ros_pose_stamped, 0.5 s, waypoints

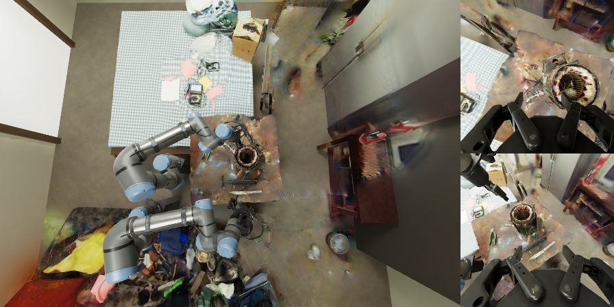R 595 168 410, 10 59 -80, 98 -18 -1, 87. L 441 515 286, 25 20 -95, 69 -72 3, 84. Camera 480 245 1391, -5 14 -99, 94 35 0
right_pose: {position: {x: 0.5948, y: 0.1676, z: 0.4101}, orientation: {x: -0.729, y: -0.607, z: -0.241, w: 0.206}}
right_gripper: {position: 0.0872}
left_pose: {position: {x: 0.4406, y: 0.5148, z: 0.2862}, orientation: {x: -0.915, y: -0.369, z: -0.156, w: 0.046}}
left_gripper: {position: 0.0836}

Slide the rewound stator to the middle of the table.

right_pose: {position: {x: 0.5954, y: 0.1558, z: 0.4235}, orientation: {x: -0.714, y: -0.618, z: -0.249, w: 0.215}}
right_gripper: {position: 0.0876}
left_pose: {position: {x: 0.4445, y: 0.5122, z: 0.2944}, orientation: {x: -0.915, y: -0.380, z: -0.129, w: 0.041}}
left_gripper: {position: 0.0830}
